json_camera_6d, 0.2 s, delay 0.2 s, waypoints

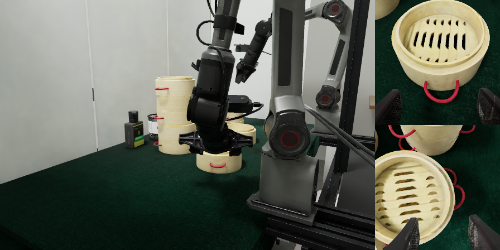R 229 -196 1181, -32 80 50, 62 -22 76, 43. L 71 62 680, 12 39 91, 99 3 -14, 64. Camera 289, 0 -98 -22
{"right": {"position": [0.229, -0.196, 1.181], "rotation": [-0.719, -0.550, 0.424, 0.616, -0.223, 0.756], "gripper": 0.043}, "left": {"position": [0.071, 0.062, 0.680], "rotation": [0.088, -0.919, 0.384, 0.989, 0.035, -0.145], "gripper": 0.064}}

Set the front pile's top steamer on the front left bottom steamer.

{"right": {"position": [0.240, -0.201, 1.189], "rotation": [-0.688, -0.525, 0.501, 0.660, -0.168, 0.732], "gripper": 0.042}, "left": {"position": [0.075, 0.059, 0.680], "rotation": [0.080, -0.925, 0.371, 0.988, 0.025, -0.152], "gripper": 0.064}}
